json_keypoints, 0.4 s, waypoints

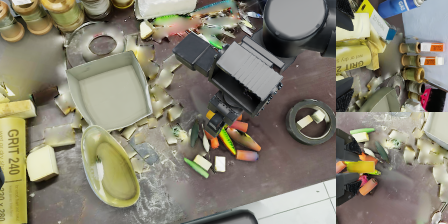R 328 -167 89, 0 0 -100, 53 -85 0, 20. L 374 331 144, 79 -22 -57, -26 -96 0, 82. Camera 167 -3 767, 30 -8 -95, -26 -97 0
{"right": {"points": [328.6, -167.2, 208.8, 317.8, -150.2, 88.9, 338.9, -184.0, 88.8]}, "left": {"points": [278.4, 356.9, 211.8, 360.1, 281.4, 143.7, 387.1, 380.1, 143.6]}}

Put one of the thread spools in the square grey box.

{"right": {"points": [400.4, -40.2, 219.8, 404.9, -19.4, 100.9, 420.2, -43.6, 100.7]}}
